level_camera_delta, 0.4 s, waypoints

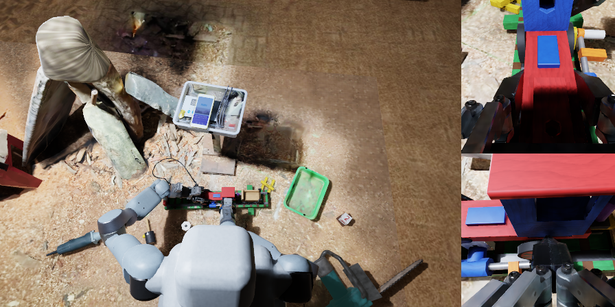R -16 1453 340, 0 75 66, 100 -1 2, 0. L -106 1465 371, 87 50 0, 1 -3 -100, 44. Camera 1568, 0 92 40, 100 0 0

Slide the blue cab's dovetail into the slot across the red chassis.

R500499489 L500500500500500500456
